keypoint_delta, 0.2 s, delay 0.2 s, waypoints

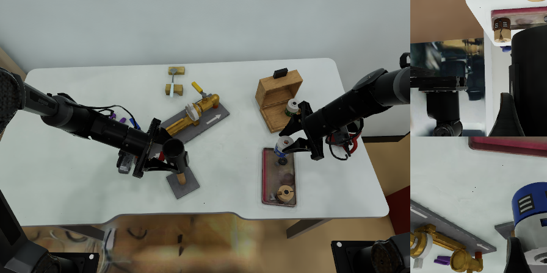R 185 567 294, -55 84 -1, 3 0 -100, 40. L -91 555 250, 85 50 -17, 20 -1 98, 50. Camera 728, -3 87 48, 100 3 0

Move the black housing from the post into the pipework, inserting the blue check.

R499500499502501461500501541 L566494522494497454510495535
